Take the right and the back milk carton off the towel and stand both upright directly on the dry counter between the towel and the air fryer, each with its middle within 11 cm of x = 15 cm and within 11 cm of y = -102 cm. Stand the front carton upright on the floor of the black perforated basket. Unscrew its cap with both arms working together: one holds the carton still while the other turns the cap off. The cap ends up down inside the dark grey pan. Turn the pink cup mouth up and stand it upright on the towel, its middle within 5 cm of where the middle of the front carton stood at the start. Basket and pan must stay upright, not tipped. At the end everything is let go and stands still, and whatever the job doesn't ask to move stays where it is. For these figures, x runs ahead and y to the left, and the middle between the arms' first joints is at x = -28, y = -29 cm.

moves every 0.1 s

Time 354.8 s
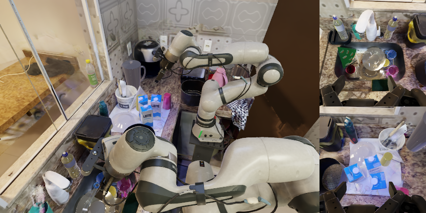C542 R496667506455588512523498597089e638619457 L450668332455588514525498597089e600618313

R500515503499499496500
R499529507498498491500
R499535509498497489500
R497541512498497488500
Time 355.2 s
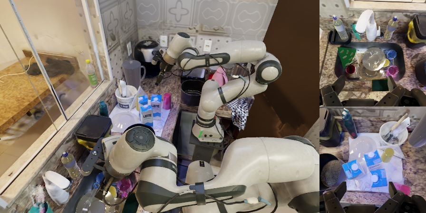C542 R496674506461591510522499598089e635615458 L450668332455588514525498597089e600618313

R496544515498497488500
R494546516498496489500
R494537515499497491500
R494538514499496491500
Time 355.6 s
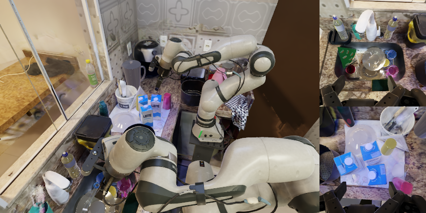C542 R496687509471596507520499598089e626607462 L450668332455588514525498597089e600618313

R494538514499496490500
R494537514499496490500
R494527513499497492500
R493522513499496492500
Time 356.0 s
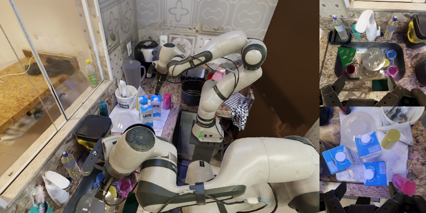C542 R496699511481598504518499598089e616600465 L450668332455588514525498597089e600618313

R493518512499496492500
R493516512499496493500
R493514511500497493500
R494512510500497494500
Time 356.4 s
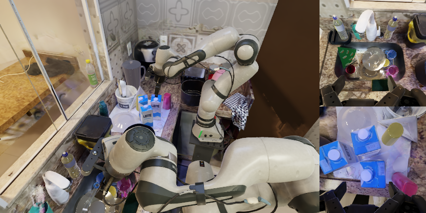C542 R496704513488599502516500599089e607596468 L450668332455588514525498597089e600618313

R494509509500497494500
R495507509499497493500
R495506508499497493500
R497506508499497491500
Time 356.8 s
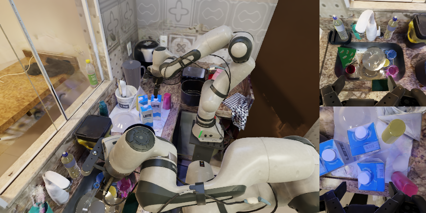C542 R495708514494600501514500599089e600594471 L450668332455588514525498597089e600618313

R498505507498497491500
R498502506499497494500
R498500505499498496500
R499497504499498498500
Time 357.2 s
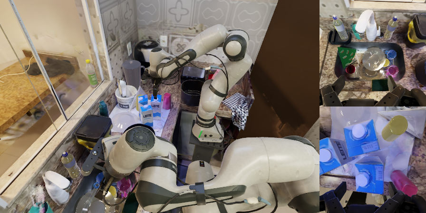C542 R494710515499600501513500599089e595592472 L450668332455588514525498597089e600618313

R500496503
R500495502
R500495502
R499495501
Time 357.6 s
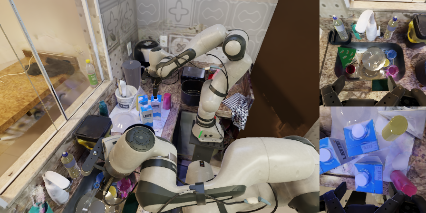C542 R494709515500600500512500599089e595592473 L450668332455588514525498597089e600618313

R500497501
hold
hold
hold
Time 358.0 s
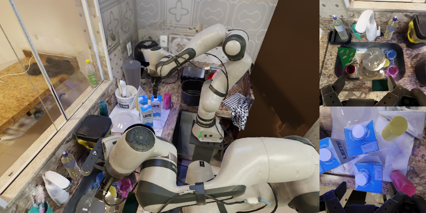C542 R494709516500600500511500599089e594592473 L450668332455588514525498597089e600618313

hold
R499515500
R499530500
R498530500
R498534500
R497533500
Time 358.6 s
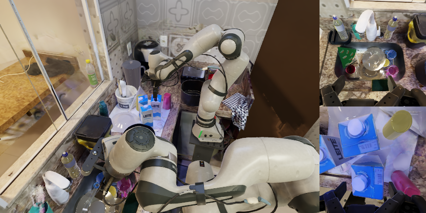C542 R494716516502600499511500599089e589591474 L450668332455588514525498597089e600618313

R497529500
R497526499
R497519499
R497514499
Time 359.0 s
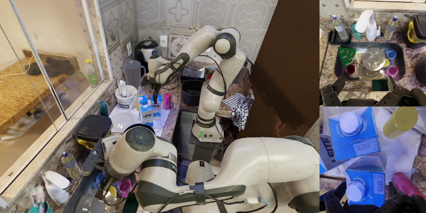C542 R494722516503600500511500599089e584591476 L450668332455588514525498597089e600618313

R497510498500501503460
R497507498500501503460
R498505497500501503460
R498505498500501503460
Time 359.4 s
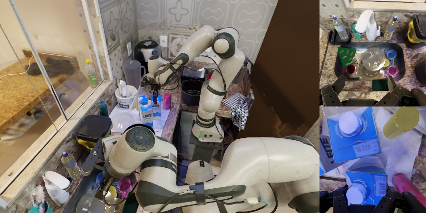C542 R494723516503600500510500599068e583591476 L450668332455588514525498597089e600618313

R499506498500501503460
R499506498500501502460
R499488499500501502460
R500470499500501502460
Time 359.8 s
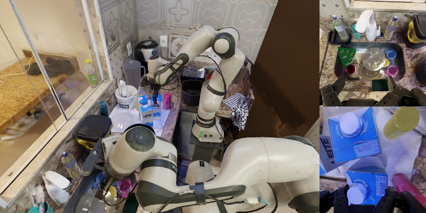C542 R494723516503600500510500599066e584591476 L450668332455588514525498597089e600618313

R500445499
R498422499501501503490
R494427501502501505490
R493418501502502506490
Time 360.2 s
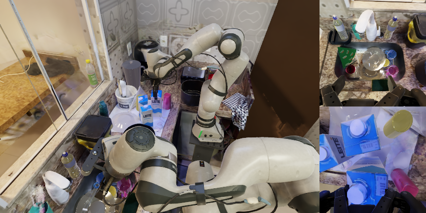C542 R494710515505600498510501600066e591592474 L450668332455588514525498597089e600618313

R496414501502502506490
R500412514502502505490
R499431514502502505490
R501432525502502505490
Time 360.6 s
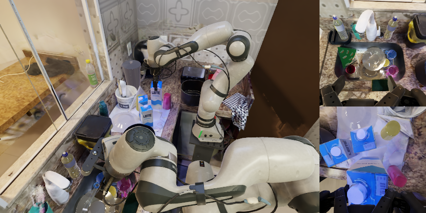C542 R495692518503600498511501599066e599593472 L450668332455588514525498597089e600618313

R503450535502501504490
R505461545502501503490
R506470552502501503490
R504477544503501502490
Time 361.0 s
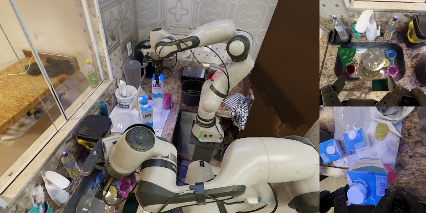C542 R498685528502600498512502599066e600593473 L450668332455588514525498597089e600618313

R503481545503500501490
R502482546503500501490
R502482551503500502490
R500482544503500502490
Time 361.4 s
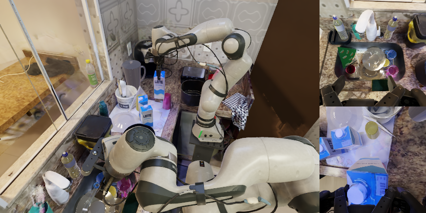C542 R500685539502600497512502599066e596593474 L450668332455588514525498597089e600618313

R501481547503500502490
R500481549503500502490
R501481553503500503490
R499482546503500503490
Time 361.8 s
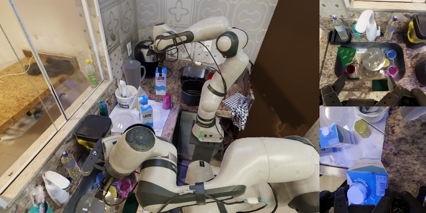C542 R503685551503600497512502599066e591592477 L450668332455588514525498597089e600618313

R499482547503500503490
R498482548503500503490
R497482552503500503490
R495482545503500504490
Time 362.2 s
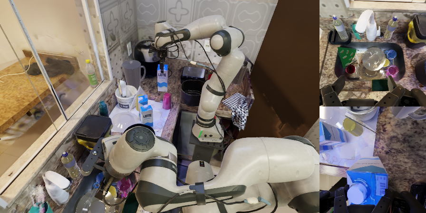C542 R506685563504600498511502599066e585591480 L450668332455588514525498597089e600618313

R495482547503500504490
R495483549503500504490
R496482554503500504490
R495483547503501504490
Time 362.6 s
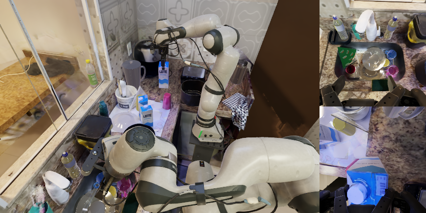C542 R509684575504600498511502599066e578591483 L450668332455588514525498597089e600618313

R495483550503501504490
R495483551503500504490
R497483556503500504490
R496483548503500503490
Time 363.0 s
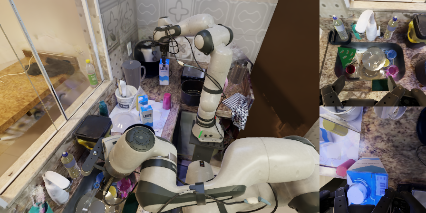C542 R510684587503600498511502599066e569593487 L450668332455588514525498597089e600618313

R498486550503500503490
R498489550502500503490
R499492554502500503490
R499491546502501502490
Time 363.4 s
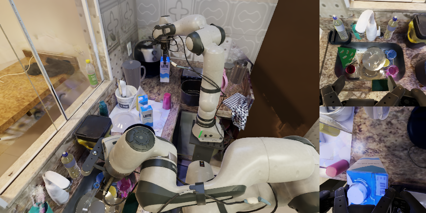C542 R512686599502600498511502599066e560595492 L450668332455588514525498597089e600618313

R498501541
R497511535
R496520533502500503490
R496515529503500503490
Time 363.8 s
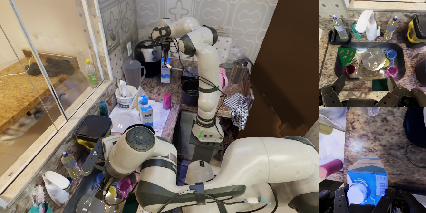C542 R513693606504600497511503599066e552599497 L450668332455588514525498597089e600618313

R495519525504500503490
R493522519504500504490
R491527515504500505490
R491520512504501505490
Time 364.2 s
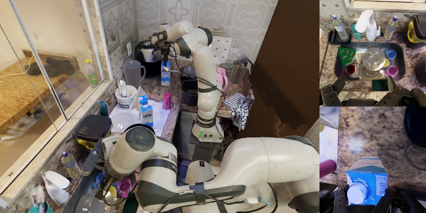C542 R513704609505600497511502599066e547603501 L450668332455588514525498597089e600618313

R493524510503501505490
R494526509503501505490
R494521509503501506490
R495518508504501505490
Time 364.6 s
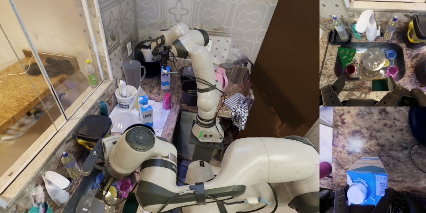C542 R513715609505600497511503599066e543606503 L450668332455588514525498597089e600618313

R496515506504501505490
R496509504504501506490
R497506501503501506490
R497508499503501506490
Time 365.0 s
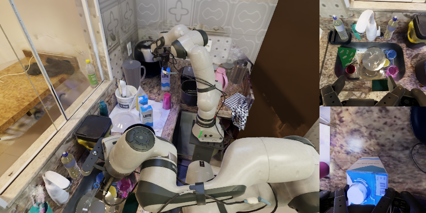C542 R514718609505600497510502599066e543606504 L450668332455588514525498597089e600618313

R497509498503501506490
R497509497503501505524
R498509496503501505524
R497508496503501504524
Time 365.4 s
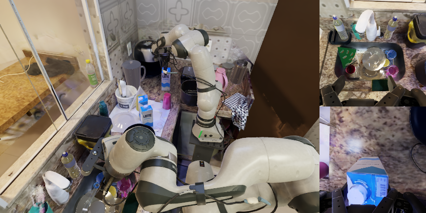C542 R514719609504600498510501599078e543606503 L450668332455588514525498597089e600618313

R497507495502501504516
R497495496502501504507
R498485497502502504500
R498470497502502504500
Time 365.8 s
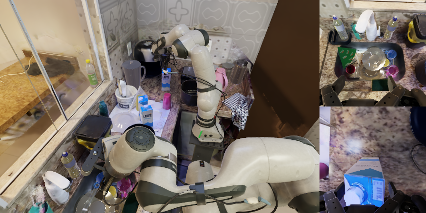C542 R513718609503600499510501600089e544605503 L450668332455588514525498597089e600618313

R499457496501502503500
R500452495501502502500
R501453495500502502500
R501468495500503502500
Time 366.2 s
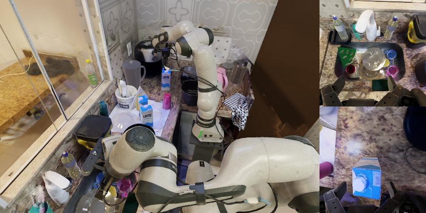C542 R513705609501600500509500600089e549602500 L450668332455588514525498597089e600618313

R502484495500503501500
R503495496
R502501496
R502502496
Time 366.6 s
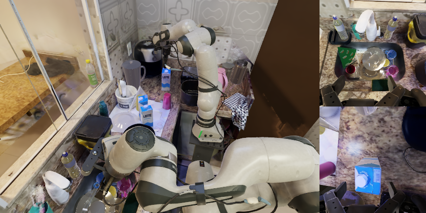C542 R513702609500600500509500600089e551601499 L450668332455588514525498597089e600618313

R502502497
R502502497
R501502497
R500501497
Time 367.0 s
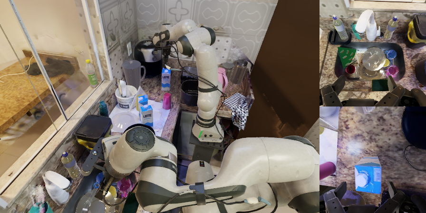C542 R514702608501600500512500599089e551600499 L450668332455588514525498597089e600618313

R499500498
R499499498
hold
hold
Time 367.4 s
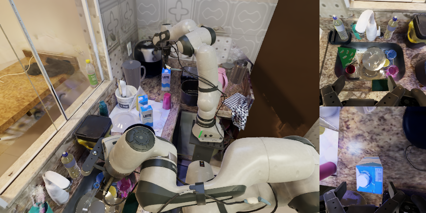C542 R513702607501600499512500599089e551600499 L450668332455588514525498597089e600618313

hold
R500500502
R500501503
R500501503
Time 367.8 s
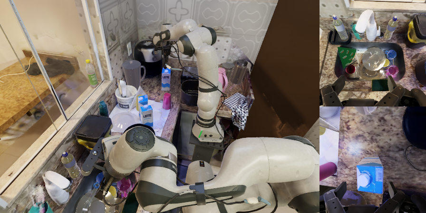C542 R513702607500600500512500599089e552600499 L450668332455588514525498597089e600618313

R500501502
R500501502
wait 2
R494501488500499500500
R487501474500498500500
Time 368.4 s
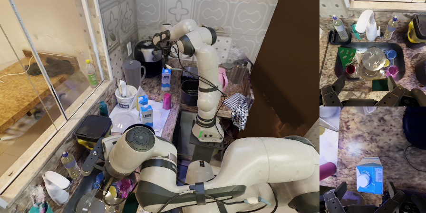C542 R513702607501600500511500599089e552600498 L450668332455588514525498597089e600618313

R485501470
R481499461500497501500
R480498456
R480497452500498501500
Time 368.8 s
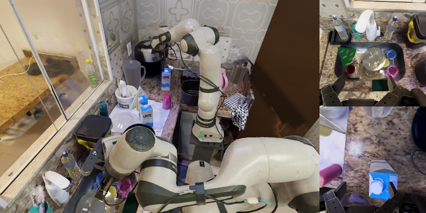C542 R507703597502600500508499600089e555597494 L450668332455588514525498597089e600618313

R486497463
R486498462500498501500
R486499461
R484500456499498501500
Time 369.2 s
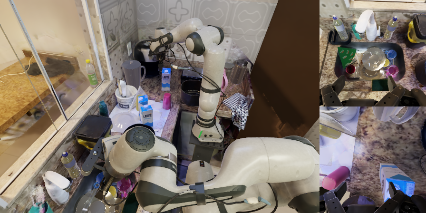C542 R502703586502600501506499600089e561595490 L450668332455588514525498597089e600618313

R487499465
R487499464
R486499463500499501500
R484500458
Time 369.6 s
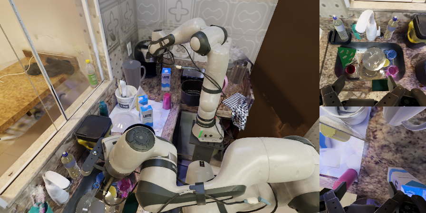C542 R497703576501600500504500600089e565593487 L450668332455588514525498597089e600618313

R488500467
R487500465499499501500
R487500464499498501500
R485500459
